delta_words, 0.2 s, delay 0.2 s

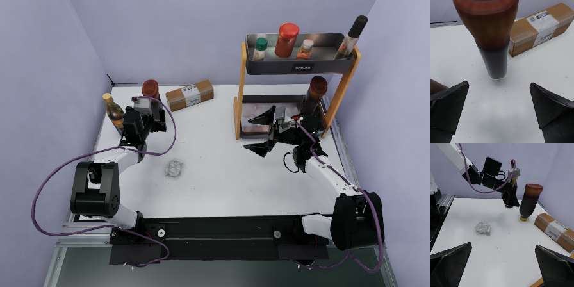R 119 687 449, -98 -4 19, 19 -13 97, 94. L -262 804 610, 8 25 97, 100 2 -8, 95. Camera 949, 0 86 51, 100 0 0

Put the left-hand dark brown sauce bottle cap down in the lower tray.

R left 20 down 23 near 17 tipnear 9 ccw 7 tipright 2 open 1 L left 3 up 11 away 8 tipaway 6 tipright 1
